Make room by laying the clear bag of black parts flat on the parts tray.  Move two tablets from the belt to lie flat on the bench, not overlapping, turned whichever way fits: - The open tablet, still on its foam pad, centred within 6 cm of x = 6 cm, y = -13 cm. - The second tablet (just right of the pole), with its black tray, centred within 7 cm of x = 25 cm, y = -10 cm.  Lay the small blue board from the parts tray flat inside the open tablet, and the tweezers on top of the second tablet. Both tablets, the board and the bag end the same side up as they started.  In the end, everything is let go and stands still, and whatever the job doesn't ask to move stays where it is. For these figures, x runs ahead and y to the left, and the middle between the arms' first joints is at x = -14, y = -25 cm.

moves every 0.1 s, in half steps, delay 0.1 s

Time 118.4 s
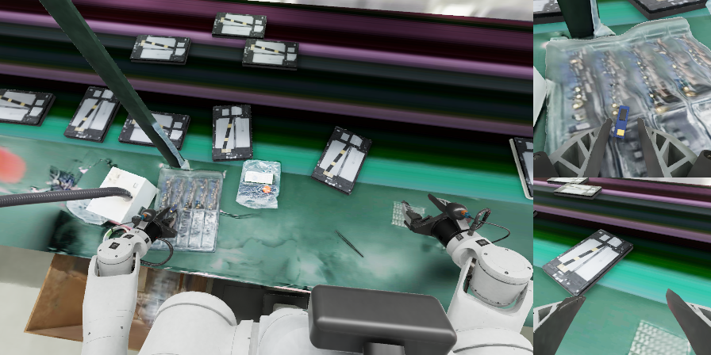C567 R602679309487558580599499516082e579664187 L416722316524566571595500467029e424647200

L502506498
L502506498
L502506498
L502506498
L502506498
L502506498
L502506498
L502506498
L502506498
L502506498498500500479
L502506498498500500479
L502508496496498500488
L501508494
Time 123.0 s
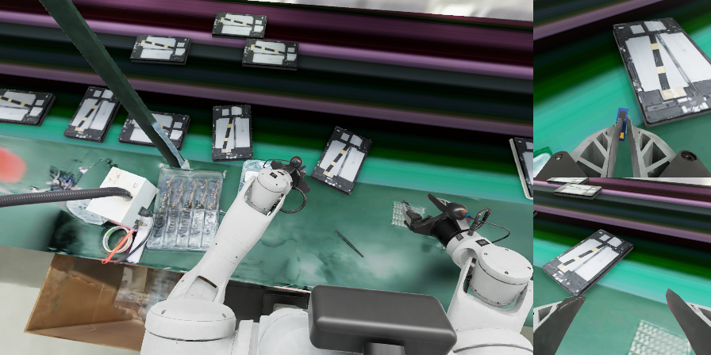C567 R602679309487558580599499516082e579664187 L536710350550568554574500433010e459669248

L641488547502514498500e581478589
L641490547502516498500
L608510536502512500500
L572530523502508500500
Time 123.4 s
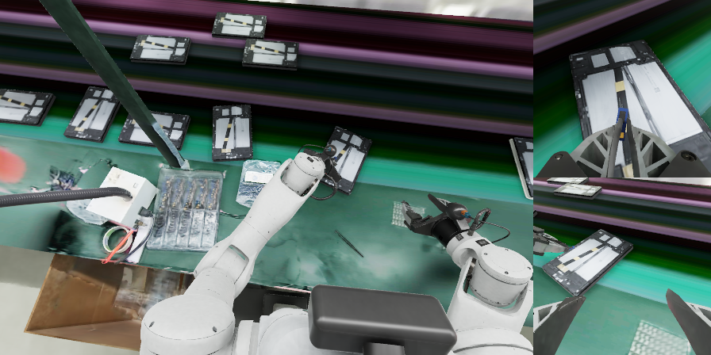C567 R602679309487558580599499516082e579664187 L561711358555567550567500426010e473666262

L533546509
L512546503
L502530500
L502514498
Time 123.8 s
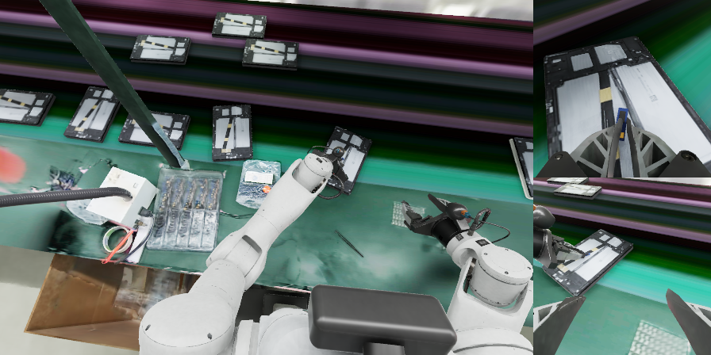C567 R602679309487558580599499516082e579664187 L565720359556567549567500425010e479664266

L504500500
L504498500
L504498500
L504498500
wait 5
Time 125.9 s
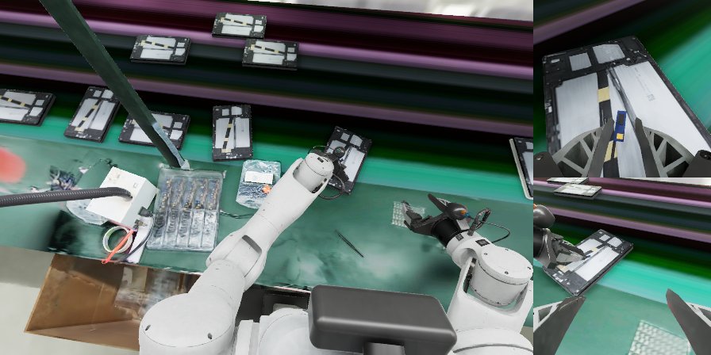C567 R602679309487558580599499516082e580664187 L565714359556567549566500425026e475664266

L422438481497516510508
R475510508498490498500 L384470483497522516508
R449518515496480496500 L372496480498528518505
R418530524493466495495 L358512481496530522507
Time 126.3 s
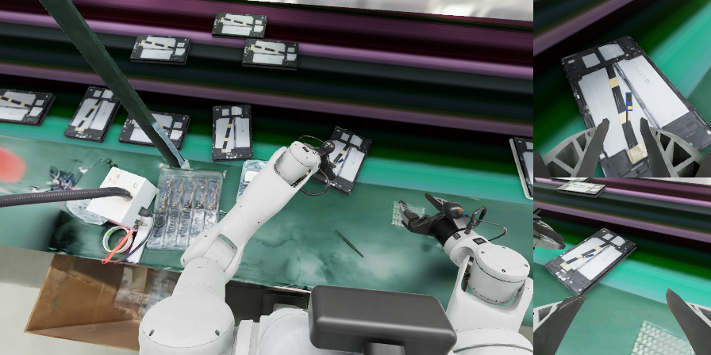C567 R598681311483559579597498523082e583664189 L547707353557574536552502415037e458660269

R398538529493456493495 L360510483496530522505
R390542532491454491494 L360508485496528522507
R389542532491454491500 L358508483496528522505
R389540532491454493495 L358508483496528522507
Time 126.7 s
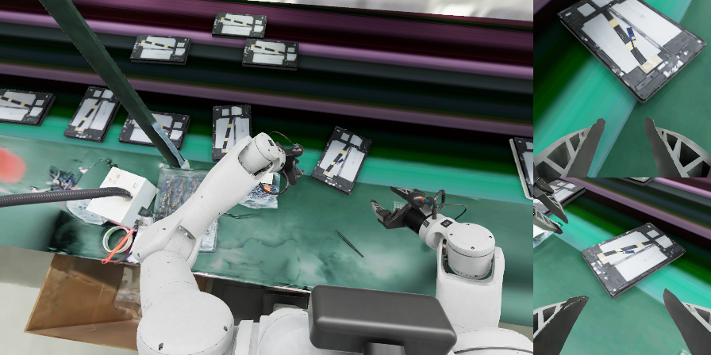C567 R576689317463565566585495552075e593664197 L520709347552583520531504405045e437650272

R390540532491454493500 L358508481496530524505
R392538532493454491495 L360508481496528522507
R391540534493454491500 L360508481496528522505
R391540534491454491495e501506614 L360510481494528523507
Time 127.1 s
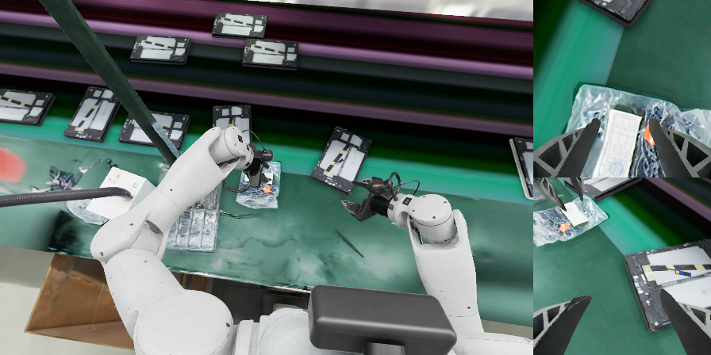C567 R554697323448571547563494577070e600665215 L493711342542591506507503400054e424639271

R393538534491454491500 L362508481494528523505
R391536534493454493495 L396504487497518516505
R393538534493454491500 L431502492499512510500
R395538534491456491495 L470502497498506504500
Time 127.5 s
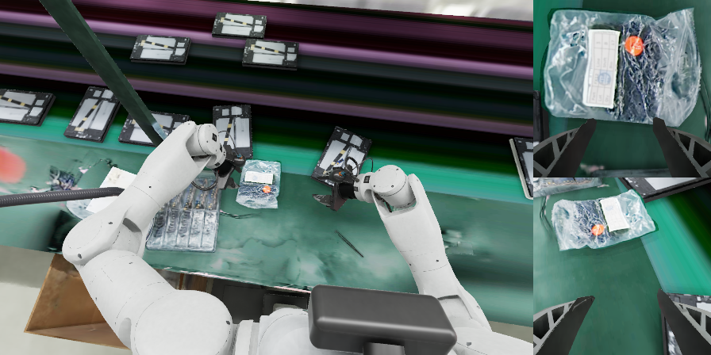C567 R531706329441577524534497594064e597664239 L472712338532595498491501400060e418632270

R395538536491456491500 L488502501
R424528527495468492500
R451518519497480494500
R481510508498490496500e493482531
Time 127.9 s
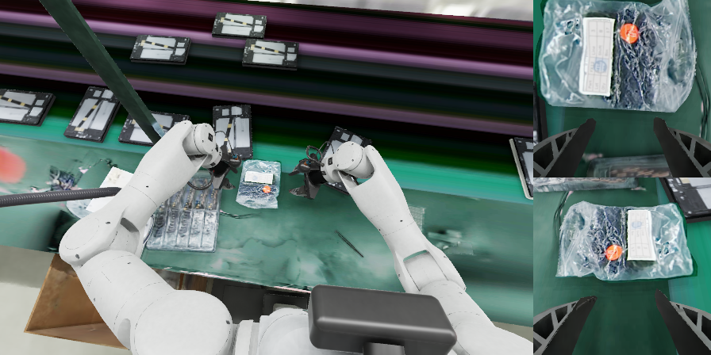C567 R515711334441581507510499599061e588660257 L470712338531595497491500400061e418632270

R494502503e505490514
R506502501
hold
hold
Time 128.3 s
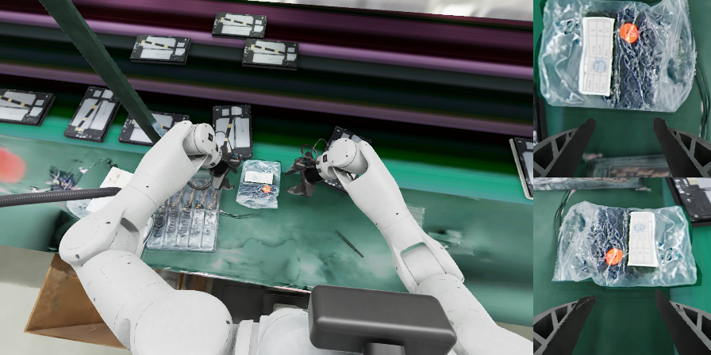C567 R514712334442581505509500600061e586659260 L470712338531595497491500400061e418632270

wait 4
R490518505 L500516504
R481534508 L503532506
R482548506 L504548502
R490552505 L506556497
R496542500 L504546496
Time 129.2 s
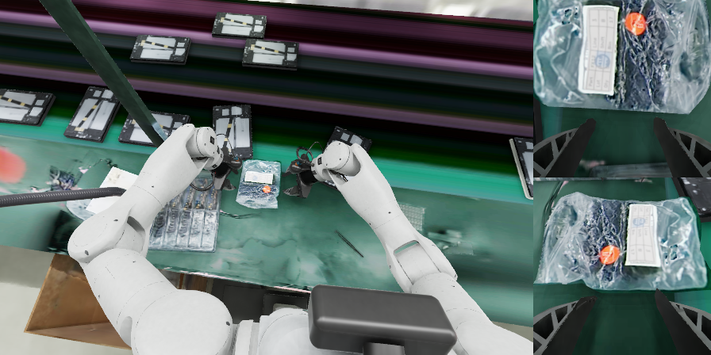C567 R512720336442581506508499600061e583659260 L471720340531595498491501400061e421634271

R496530496 L504532496
R492514501 L508514497
R486506499 L514506495
R482500502 L516502497
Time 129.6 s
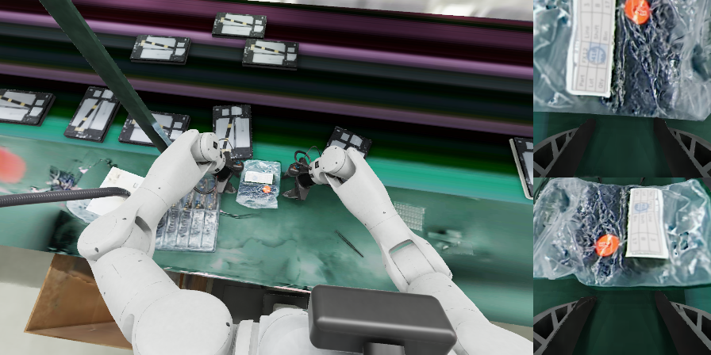C567 R510724335442581505509500600061e581660261 L472724339531595498492500400061e423636272

R484498503 L518502496
R486498503 L514502497
R488498503 L514500497
R486498503 L516500497
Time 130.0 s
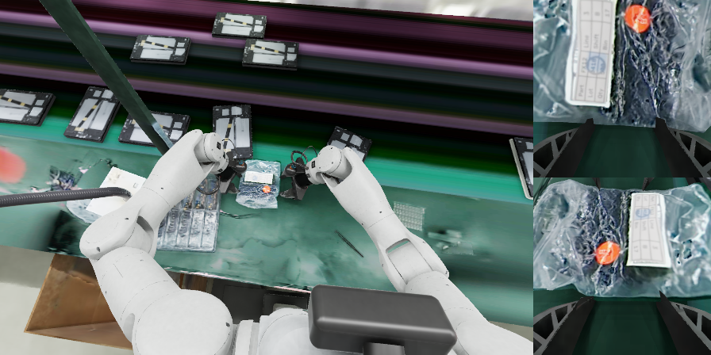C567 R508724336442581505509500600061e580660261 L473724339530595498492500400061e423637272

R486498503 L518500496
R486498501 L518500496
R488496501 L516500497
R488496501 L516500497
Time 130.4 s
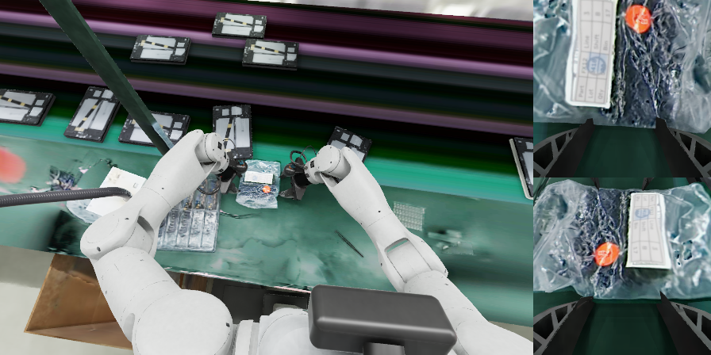C567 R508724336442582505509500600061e580659261 L474724339530595498492500400061e423637272

R488496501 L516500497
R488496501 L516500497
R488496501 L516500497
R488496501 L516500497
R488496501 L516500497
R488496501 L516500497
R488496501 L516500497
R488496501 L516498497
R488496501 L516500497
R488496501 L516500497
R488486501 L516490497
R490476501 L514480497
R488452501 L514456497
R488434501 L512436501
R488440505 L511444505
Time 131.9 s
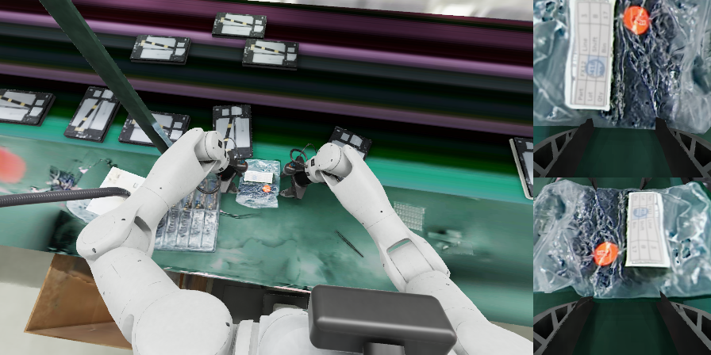C567 R508718336443582505509501600061e581659262 L474718338529596497492499400061e422635272

R488458503 L512460503
R488476499 L512478499
R488486501 L512488501
R490490499 L512492501
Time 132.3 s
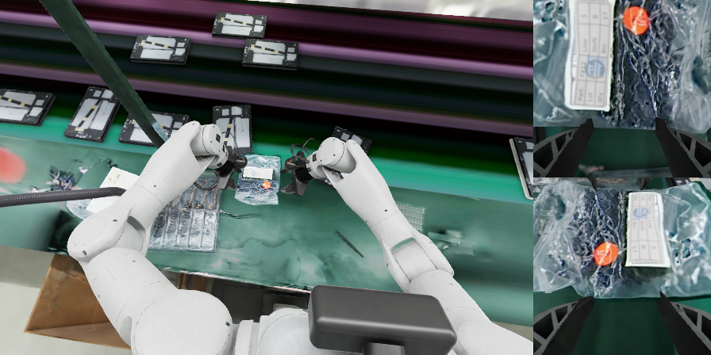C567 R508714336443582505509500600061e582659262 L474714339529596497492500400061e420633271

R490490499 L512492501
R490490499 L512494499
R490492499 L512494499
R488492499 L512494499
R490492499 L512494499
R490492499 L512494499
R490492499 L512494499
R490492499 L512494499
R490492499 L512494499
R490492499 L512494499
R469492495 L491494495
R451494488500502504500 L473494490500504496500
R424496479 L446496485
R407496472500504502500 L432498478498506498500
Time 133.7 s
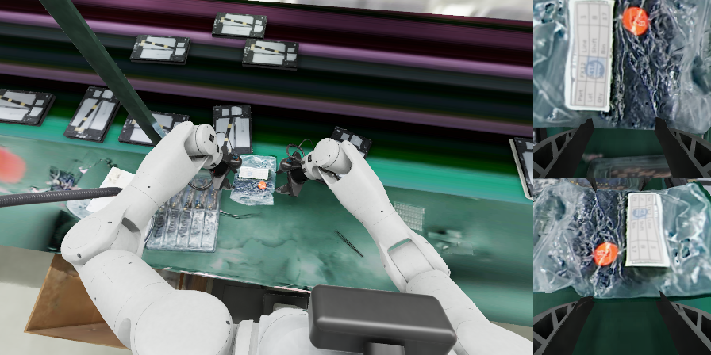C567 R501714335442582507511500599061e578659262 L467713338530595497490500401061e417631269

R399494469 L422498477
R399494469500502504500 L424498477500504498500
R399494469500502504500 L424500477500506498500
R401496469500502502500 L425500475498506496500
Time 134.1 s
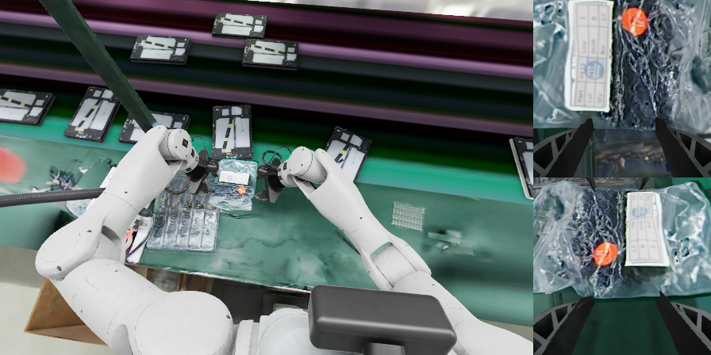C567 R483714329443582509515500599061e568661260 L449713334529596496486501401061e411627263

R401494469500502502500 L426500477498504496500
R401494469500504502500 L426500477500504498500
R401496469 L428500477500504498500
R401496469500502504500 L428500477498506496500
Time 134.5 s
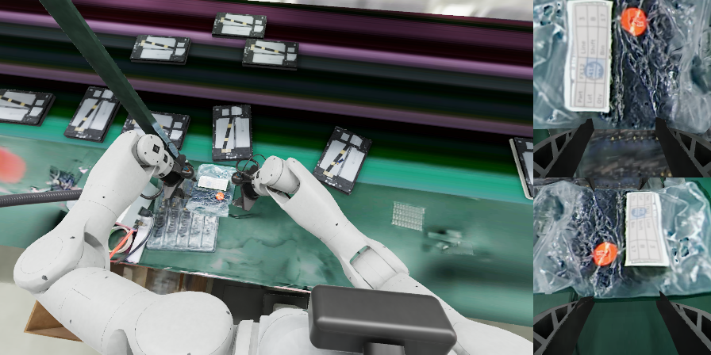C567 R465714324443582511519500598061e556661258 L431714329529596495482500402061e408623259

R419506473 L444510483498504496500
R436518480500502502500 L461524488500502496500
R463526487 L489532493
R483528492 L510534495
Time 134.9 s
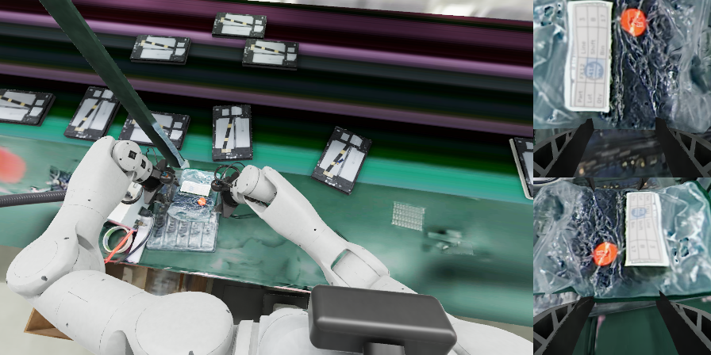C567 R453718321443581512521500598061e547660256 L419717327529596494481500402061e407623258

R492518497 L520524500
R492506497 L518512500
R500498496 L508506503
R507496493 L498504504
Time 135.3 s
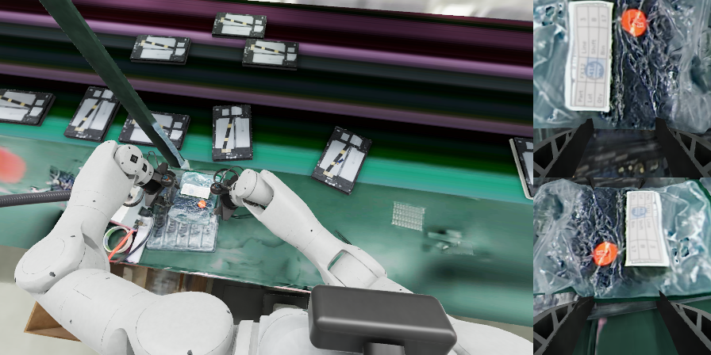C567 R454721320443581512521500598061e546660256 L420720326529595494480500402061e408625259

R506496495 L498500504
Re511500505 L500498504
Re509500507 L504498502
R504502504 L504498502
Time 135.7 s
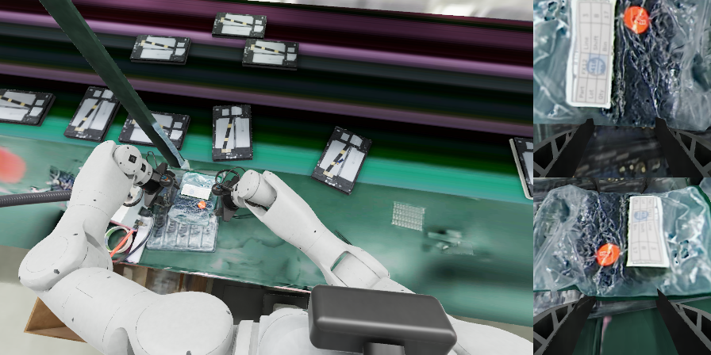C567 R454720319442581511520501598061e548661256 L419721327530595494480500402061e409625260

R504502504 L504498502
R504502502
hold
hold
hold
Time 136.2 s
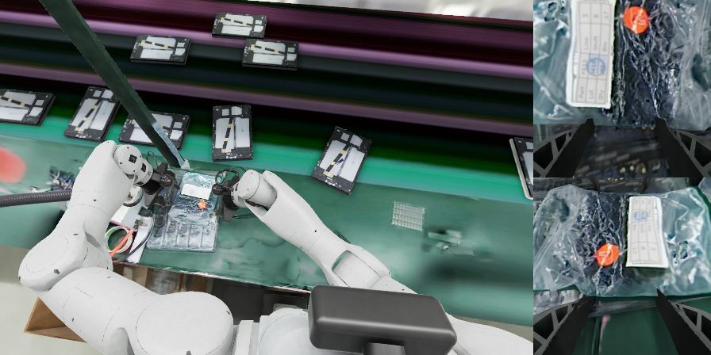C567 R454720320442581512520500598061e549661256 L420721327531595494480500402061e409625260

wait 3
R508498499 L494496503
R514494499 L490494503
R528462495503500508521 L488462503
R539432490503500514521 L490434503
R533438493503500514512 L486436505
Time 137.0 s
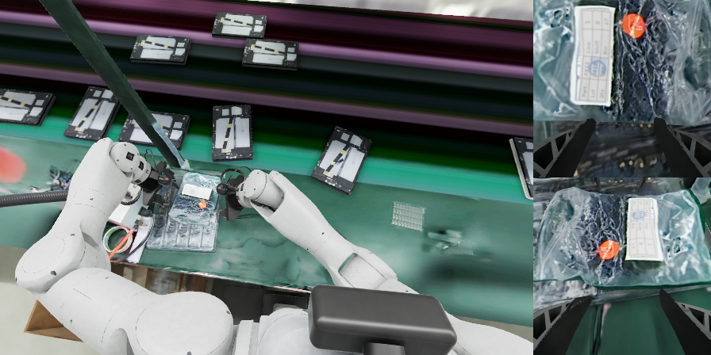C567 R460714318439578512520500598079e554663254 L419714327531595493480500402061e408623259

R520452498503500512500 L490454503
R510476499 L494478501
R504490502 L494492503
L496498500
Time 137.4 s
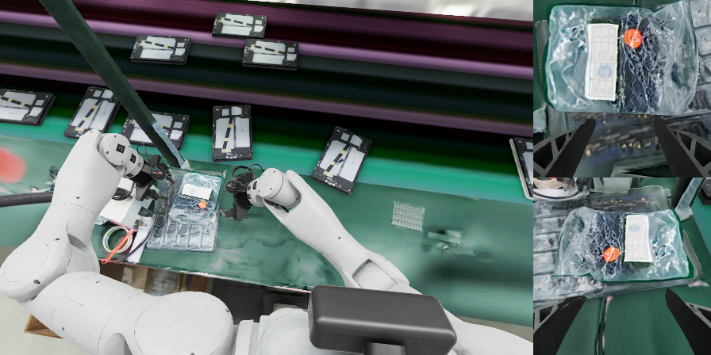C567 R463708318436575514520499598081e560665252 L418708327531595494480500402061e406620258

L496500500
L496500500
L496500498
hold
hold
L496500500
L496500500
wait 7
R500500502e500500502
R503498514500504502500e504500502
R511496531503510506500e508500501
R521496550505516510500e516502501
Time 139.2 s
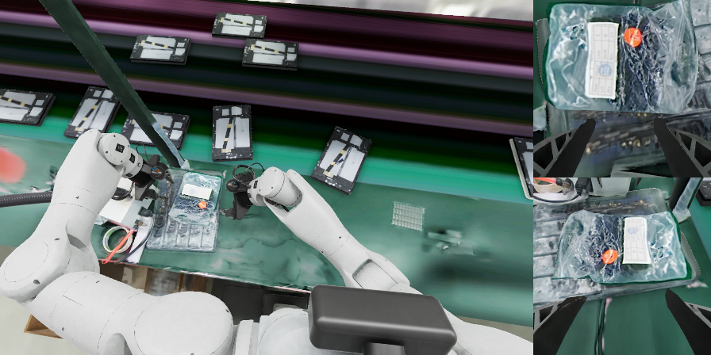C567 R463707321434573516523500597081e561665252 L417708328531595494480500402061e406620258

R528494564505522512500e520502502
R539492577505528514500e522500502
R551486592508534517500e526500502
R568486602508540517500e530500501
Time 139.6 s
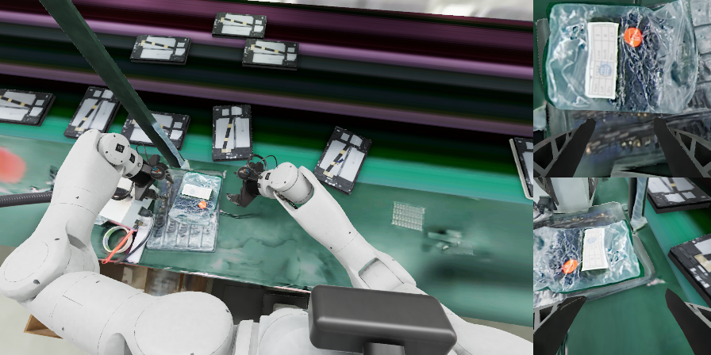C567 R470704336431564532542500591081e565666252 L417708328531595494480500402061e406620258

R584486609506544518500e530500501
R603484615506550518500e532498503
R623486617504556518500e534498501
R643488611502558518500e536498501
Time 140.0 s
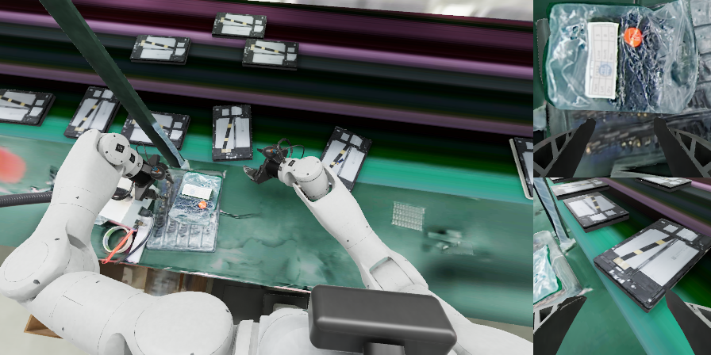C567 R490701359439554558572506570081e572666252 L417708328531595494480500402061e406620258

R660492606500562518500e536496501
R678498596497564514500e536496501
R688502579495566514500e536494501
R692508561493566515500e536494499
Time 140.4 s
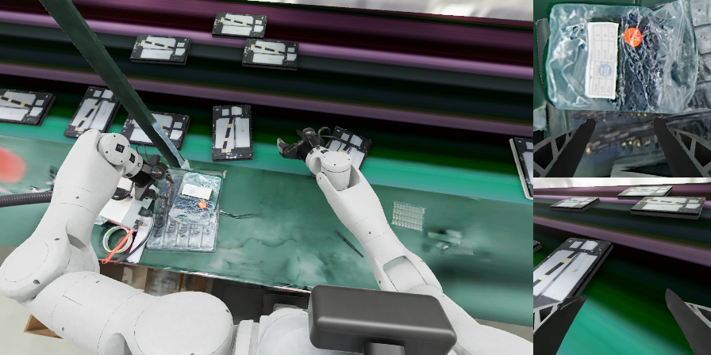C567 R526700379465549580594518529081e579665252 L417708328531595494480500402061e406620258

R693516540491564513500e534494499
R685520523489560511500e532494499
R673524506487556511500e530492499
R654524492487552509500e526494498
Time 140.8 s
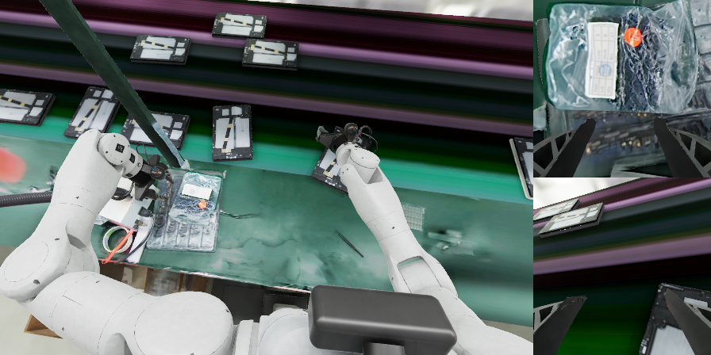C567 R564705384498554584595528484081e586664252 L417708328531595494480500402061e406620258

R635524484487546509500e522494498
R611520480487538509500e520494498
R590518478489530507500e516494499
R563512482492522505500e512496499
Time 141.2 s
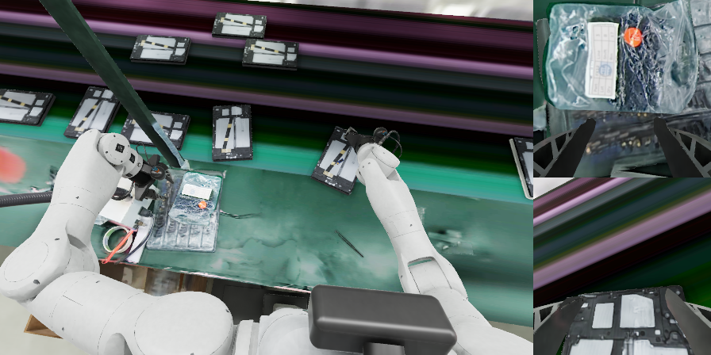C567 R588709379517563576584531456081e590663251 L417708328531595494480500402061e406620258

R537508489496514502500e506498499
R514504497e502498502
R504502500
hold
